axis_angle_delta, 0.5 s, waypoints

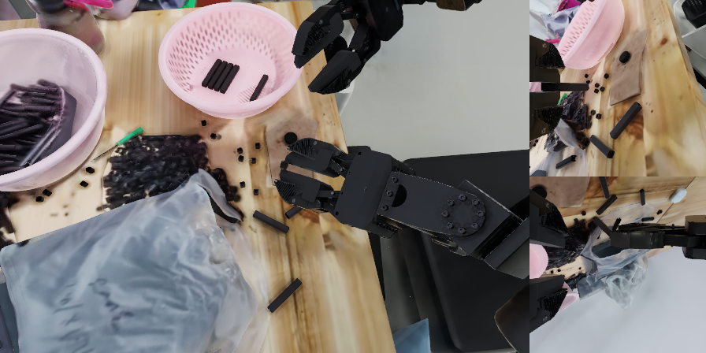R 504 -94 137, 76 62 -20, 48 -32 82, 34. L 544 36 102, 54 -61 -58, 44 80 -42, 10. Camera 607 273 549, -5 -45 -89, -99 10 1

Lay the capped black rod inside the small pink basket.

right position: 0.7 4.8 -0.2; rotation: -0.52 -0.80 0.29 9.8; gripper: 3.3
left position: -2.8 3.4 2.8; rotation: -0.88 0.33 0.34 21.3; gripper: 0.0
